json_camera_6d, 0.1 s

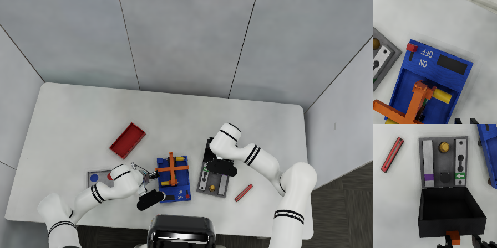R 127 73 1207, 5 10 99, -98 -20 7, 36. L -134 212 1254, 15 16 98, -89 45 6, 18. Camera 1323, 0 -37 -93
{"right": {"position": [0.127, 0.073, 1.207], "rotation": [-0.210, 0.973, -0.090, -0.976, -0.204, 0.072], "gripper": 0.036}, "left": {"position": [-0.134, 0.212, 1.254], "rotation": [0.434, 0.875, -0.212, -0.889, 0.455, 0.058], "gripper": 0.018}}

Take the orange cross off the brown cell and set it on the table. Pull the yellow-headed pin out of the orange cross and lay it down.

{"right": {"position": [0.105, 0.085, 1.195], "rotation": [-0.170, 0.982, -0.076, -0.985, -0.166, 0.053], "gripper": 0.036}, "left": {"position": [-0.136, 0.218, 1.251], "rotation": [0.502, 0.822, -0.269, -0.842, 0.535, 0.066], "gripper": 0.018}}
